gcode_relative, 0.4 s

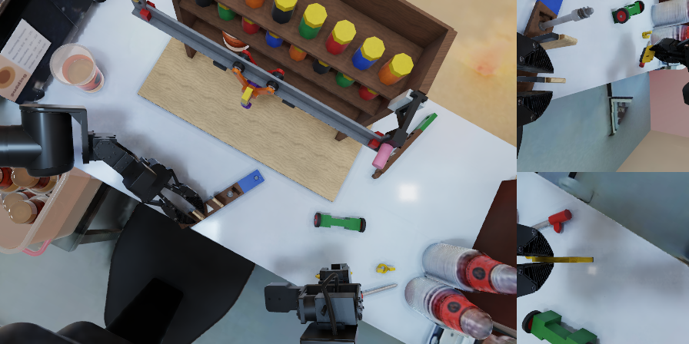R 277 -359 81, 20 -36 -91, 83 55 -4, 6. L 243 7 61, -18 -85 -50, -98 20 1, 21. Camera 303 -47 840, 12 -4 -99, 47 -88 9

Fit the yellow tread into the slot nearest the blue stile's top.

T1 G91 G1 X-1.7 Y47.8 Z-3.4 A6.9 B7.2 C-7.0 S0.0
T2 G91 G1 X6.1 Y27.6 Z16.5 A0.2 B0.2 C0.0 S21.8
